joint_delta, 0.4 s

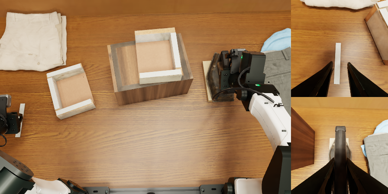R joints -4 89 53 -16 -3 -4, 399 -267 123, 63 1 -78, 3 -100 1, 26. L joints 53 99 55 -24 26 47, 277 494 54, 55 -1 -84, 1 -100 2, 36. Camera 27 23 907, 35 0 -94, -2 -100 -1

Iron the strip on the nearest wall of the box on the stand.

R499498468503497496474 L500500500500500500499
